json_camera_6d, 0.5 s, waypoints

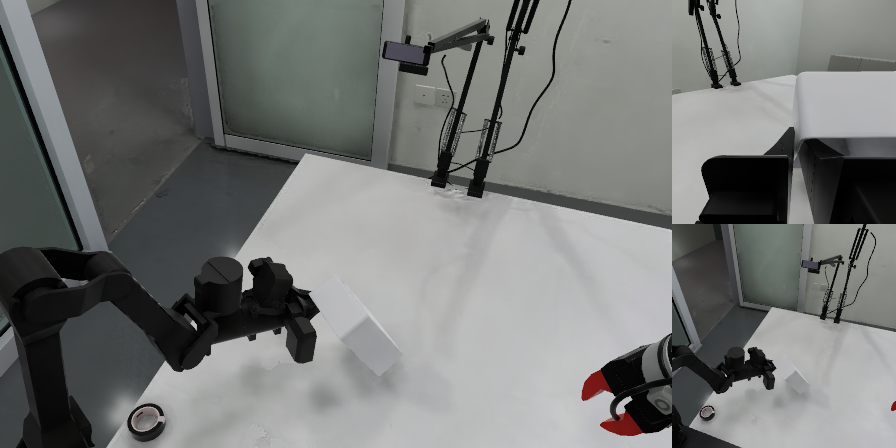R -19 122 896, 88 -14 45, 45 55 -71, 1. Camera 809, 3 -76 -65
{"arm": {"position": [-0.019, 0.122, 0.896], "rotation": [0.145, -0.826, -0.545, 0.451, 0.545, -0.707], "gripper": 0.001}}

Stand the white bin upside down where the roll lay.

{"arm": {"position": [-0.012, 0.124, 0.902], "rotation": [0.103, -0.793, -0.601, 0.439, 0.578, -0.688], "gripper": 0.000}}
